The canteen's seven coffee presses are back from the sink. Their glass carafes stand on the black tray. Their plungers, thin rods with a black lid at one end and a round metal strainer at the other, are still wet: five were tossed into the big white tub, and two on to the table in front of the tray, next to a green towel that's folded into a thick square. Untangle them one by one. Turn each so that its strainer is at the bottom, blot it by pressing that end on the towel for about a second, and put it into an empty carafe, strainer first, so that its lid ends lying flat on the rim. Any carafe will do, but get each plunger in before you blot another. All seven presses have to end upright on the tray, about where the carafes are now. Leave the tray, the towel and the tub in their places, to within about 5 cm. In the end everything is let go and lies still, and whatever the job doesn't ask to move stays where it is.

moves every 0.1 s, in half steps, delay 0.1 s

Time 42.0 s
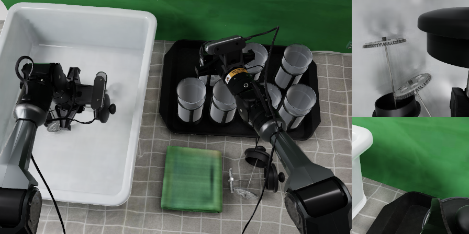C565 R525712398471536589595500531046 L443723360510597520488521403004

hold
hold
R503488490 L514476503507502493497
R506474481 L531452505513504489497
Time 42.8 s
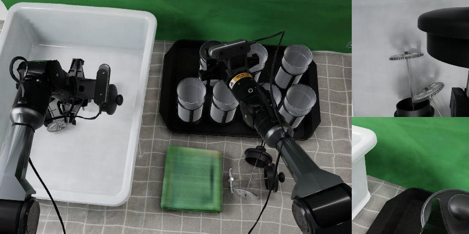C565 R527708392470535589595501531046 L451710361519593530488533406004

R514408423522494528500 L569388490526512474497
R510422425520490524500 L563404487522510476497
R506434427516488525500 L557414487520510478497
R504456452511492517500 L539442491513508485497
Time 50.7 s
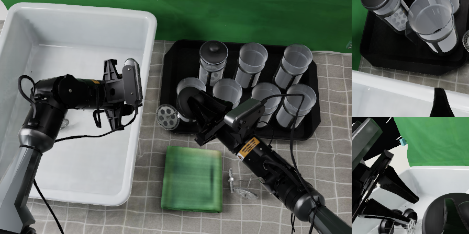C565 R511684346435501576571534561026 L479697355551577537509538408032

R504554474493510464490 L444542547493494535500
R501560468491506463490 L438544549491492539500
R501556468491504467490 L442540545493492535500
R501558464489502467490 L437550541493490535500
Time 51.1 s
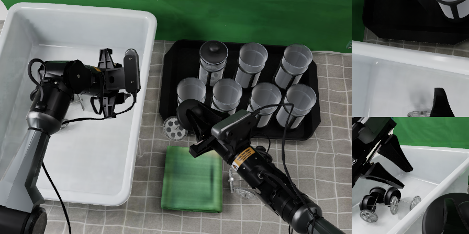C565 R510691342439514578579522557026 L472701363535586537505538408032

R503560458489500465490 L435558540493488535500
R500560456489498465490 L435560540493488535500
R500566456489496467490 L433568538491488535500
R500570456490494471490 L435572534491488533500
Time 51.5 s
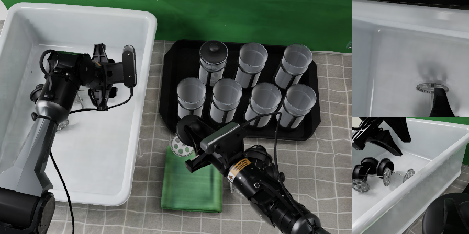C565 R509698336442527577581510557026 L464708369518591538504538407032

R500574454488492471490 L432578532493488533500
R501558464490494479490 L448560522494492525500
R504554474493496485490 L448558524496494524500
R504556480495496488490 L446564527496494526500
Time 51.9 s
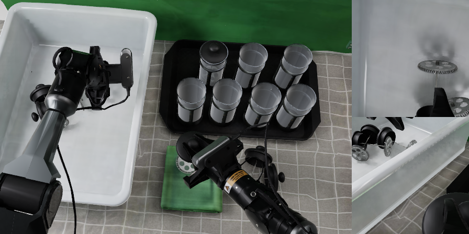C565 R509707330444537574580502560026 L456718373503594535503535406032

R506568481493498491490 L456552522498494522500
R507580485489498489490 L469536515497496514500
R509578485487498489490 L481520508499498508500
R509572485487498489490 L486514503
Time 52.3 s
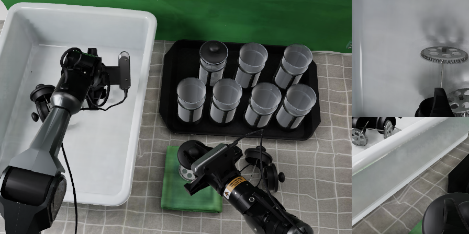C565 R509713328445540573580501560026 L451724376494594534502535406032

R511568483485500487490 L488512503
R510570481483498485490 L488512503
R512574481481498486490 L490512501
R514578479481500484490 L492510501
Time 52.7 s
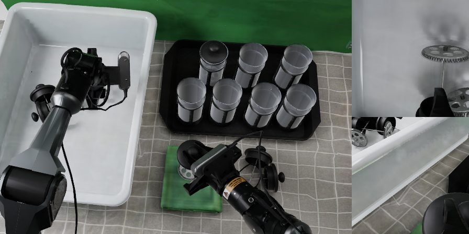C565 R509714329444539573580500561026 L451724376493594534502535406032

R514574481481500486490 L496506500
R514570481483498485490
R512568481483498485490
R512562481483498487490
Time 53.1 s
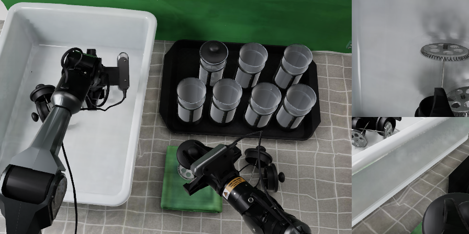C565 R509714329444539573580500561026 L450725376492594534501534406032

R509546483487500489490
R507532487489500493490
R507512489494500495490
R505498492496498496490
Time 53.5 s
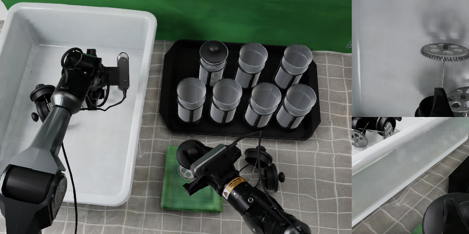C565 R509714329444539573580500560026 L450725376492594534501534406032

R505490492
R503482494
R501478494
R502478496
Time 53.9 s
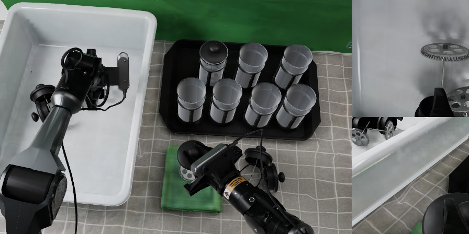C565 R509712328444541572579500561026 L450725376492594534501534406032

R502482496
R502484496
R502484496
R502484496
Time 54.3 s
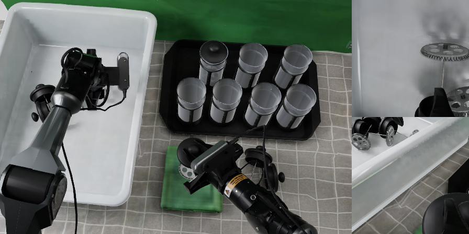C565 R509708328444541572579500561026 L450725376492594534502534406032

R502486496
R502492496
R502498496
R502502496
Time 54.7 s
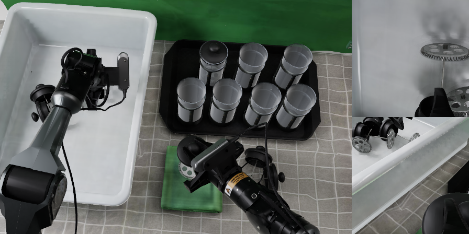C565 R509706328444541572579500561026 L450725376492594534502534406032

R502502496
R504502498
R504502498
hold
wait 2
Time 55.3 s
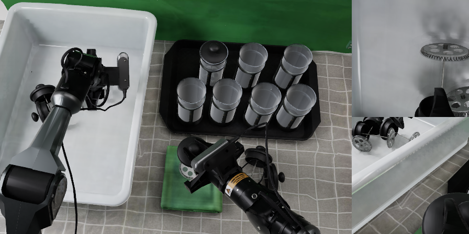C565 R509706328444541572579500561026 L450725376492594534502534406032

hold
hold
R502480520500504500490 L495518506498500500500
R501458540500508500490 L489536513496500500500
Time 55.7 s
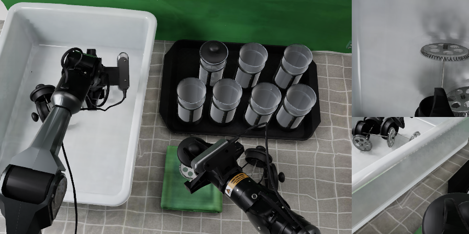C565 R509706328444542572579500561026 L450725376492594534502534406032

R505440556502510502490 L485548517
R509434561500510502490 L484550521496502500500
R509440561498510500490 L486548521
R508466544496508496490 L491532515
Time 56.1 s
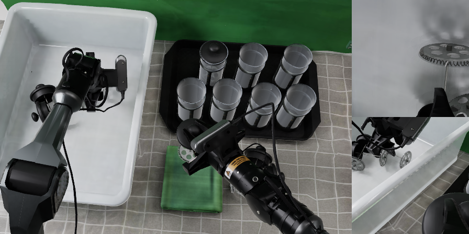C565 R509695335447539575582501558026 L447733378491595531502531405032

R512468543498508496490 L497524514500502498500
R516462547498510496490 L499522512
R519450557498512498490 L497526514
R516464543498508498490 L499518512
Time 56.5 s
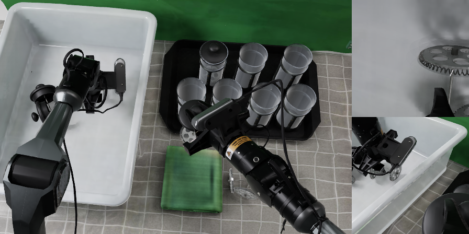C565 R511686342450540577584500554026 L446739380491595529502530405032

R522474550498510498490 L499512512
R527480562498512498490 L501510510
R532476576496514498490 L501512510
R525486554498510498490 L503508508
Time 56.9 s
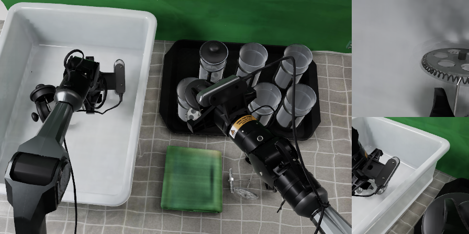C565 R514679351455539580587500549026 L445742381491595530502530405032

R529496556498512498490 L502506506
R534502565498512500490 L502506506
R543502581498516500490 L502506506
R535504561498512498490 L502504506
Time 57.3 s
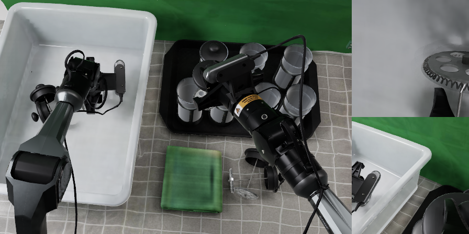C565 R519676361460539583590500544026 L445743382491595530502530405032

R535506557498512500490 L502502504
R541508563498512500490
R550508576498516500490 L502498504
R541510557498512500490 L502498504
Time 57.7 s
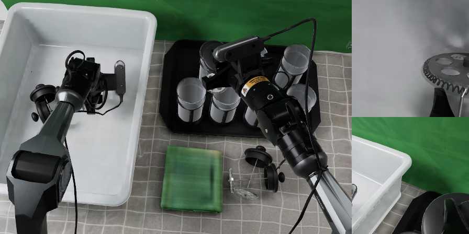C565 R525676370466539585593499537026 L445744382491595530502530405032

R542512553498512500490 L502498502
R549510558498512500490
R560510569500514500490
R544512551498512500490
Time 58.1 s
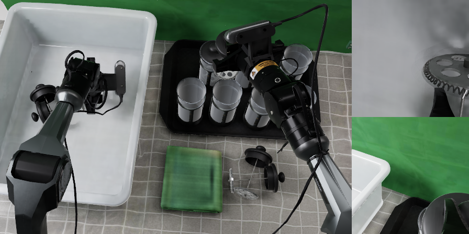C565 R532676380472539588595499531026 L446744382492595530501530405032

R548518548498510500490
R552522550498512500490
R565524561500514500490
R550522544500510500490
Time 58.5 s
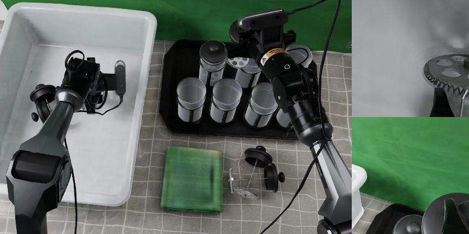C565 R540677388478539589597499524026 L446744382492595530501530405032

R549528540498510500490 L500498502498500500468
R551530540500510500490 L498498500498500500468
R539522531500508500490 L498498500498500500482
R526516520 L498500494
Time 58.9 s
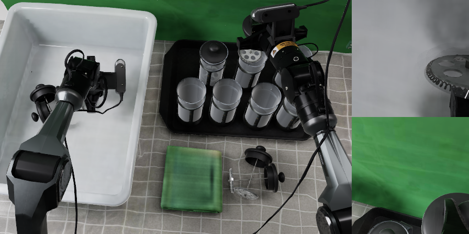C565 R548682394484540590598499518026 L446744383492595531501531405004

R509506511 L498500496
R503500508
R503500508 L500486498
R503500508 L500474498
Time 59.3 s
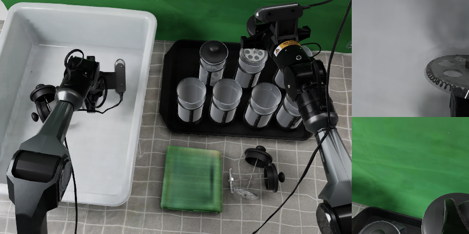C565 R550683395485541590598499517026 L446744383492595530502530405005

R502502506 L500454500502500500497
R504502504 L500438502
R502500502 L500426502506502500497
L500422500510502499497
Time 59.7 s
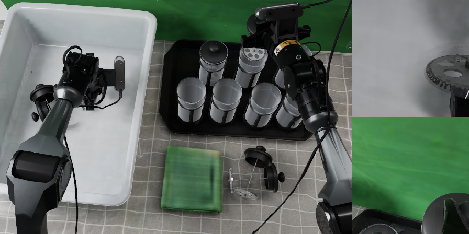C565 R550683395485540590599499517026 L446739382492595529502529404005

L500430500510500499497
L500442500508500499497
L502450500508500499497
L502456500506500500497
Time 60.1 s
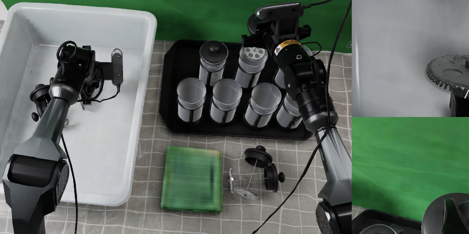C565 R551683395485540591599499517026 L445731382492595531502531405005

L502460500508500499497
L502462502508500499497
L502462500508502499497
L500464500506502500497
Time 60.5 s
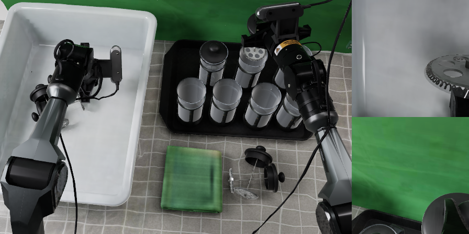C565 R551683395485540591599499517026 L445727382492594532502533406005

L500466500
L502472500
L502476500
L502480502
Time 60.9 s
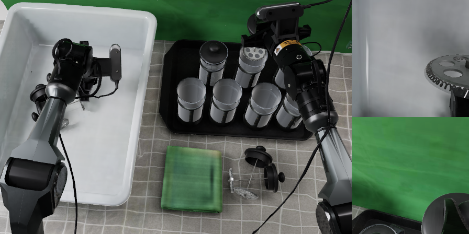C565 R551683395485540591599499517026 L445726382492594533502533406005

L502480502
L502480502
L502482502
L502488500
